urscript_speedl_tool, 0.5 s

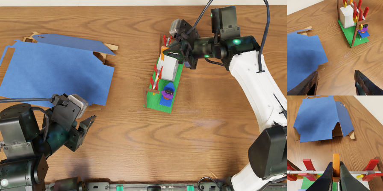R 72 647 362, -83 51 20, 28 7 96, 8. L -155 613 156, 44 62 65, 83 -1 -56, 50. Camera 883, 0 95 32, 100 0 0

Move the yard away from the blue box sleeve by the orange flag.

speedl(in_tool([-0.045, 0.034, -0.092, -0.28, 0.01, 0.15]), a=5) # right
rq_move(255) # right
speedl(in_tool([0.000, 0.000, 0.000, 0.00, 0.00, 0.00]), a=5) # left
rq_move(119) # left
